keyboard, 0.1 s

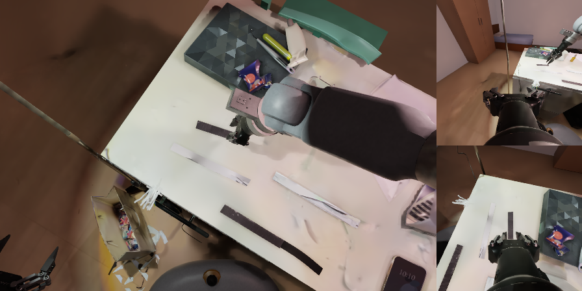R 31 858 242, -32 94 12, 32 -1 95, 31. L -372 734 -23, 17 60 78, 97 1 -22, 102. Camera 890, 0 97 23, 100 0 0

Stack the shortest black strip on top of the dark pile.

R> a1 x1
